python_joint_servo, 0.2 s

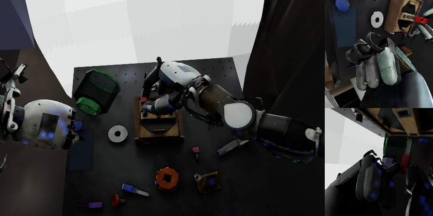R joints -20 -80 68 -108 -25 90, 512 42 121, 0 98 -20, -100 0 -1, 11, tips 41 88 63, 42 50 69, 23 74 2, 36 73 -13, 47 71 -29. L joints 14 -55 95 115 -80 15, 465 258 107, 1 15 -99, -6 -99 -15, 51, tips 34 -110 79, 31 -32 82, 25 -73 17, 41 -70 5, 56 -67 -8. Camera 160 47 690, 50 -6 -86, -13 -99 0
right.servo_j([-0.345, -1.393, 1.193, -1.891, -0.440, 1.570])
right.gripper.move(0.011)
right.move_thumb(0.041, 0.088, 0.063)
right.move_index(0.042, 0.050, 0.069)
right.move_middle(0.023, 0.074, 0.002)
right.move_ring(0.036, 0.073, -0.013)
right.move_little(0.047, 0.071, -0.029)
left.servo_j([0.250, -0.965, 1.655, 2.013, -1.402, 0.257])
left.gripper.move(0.051)
left.move_thumb(0.034, -0.110, 0.079)
left.move_index(0.031, -0.032, 0.082)
left.move_middle(0.025, -0.073, 0.017)
left.move_ring(0.041, -0.070, 0.005)
left.move_little(0.056, -0.067, -0.008)

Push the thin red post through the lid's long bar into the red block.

right.servo_j([-0.383, -1.395, 1.187, -2.019, -0.478, 1.716])
right.gripper.move(0.000)
left.gripper.move(0.049)
left.move_index(0.031, -0.031, 0.082)
